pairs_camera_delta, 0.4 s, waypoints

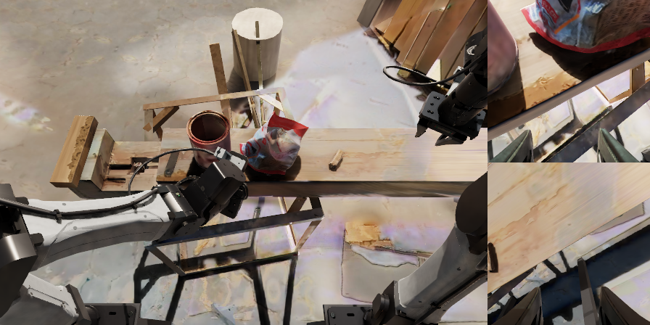R 404 -58 635, 5 41 91, 85 46 -26, 41. L -30 58 696, 29 -15 94, 90 37 -22, 44. Camera 703, -1 -50 -87

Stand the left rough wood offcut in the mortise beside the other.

R: position x=+25 y=-7 z=-31 rotation rx=+3.7 ry=+1.8 rz=-3.4 grip=+1 | L: position x=+80 y=-4 z=-3 rotation rx=+7.2 ry=+4.7 rz=-0.5 grip=+1
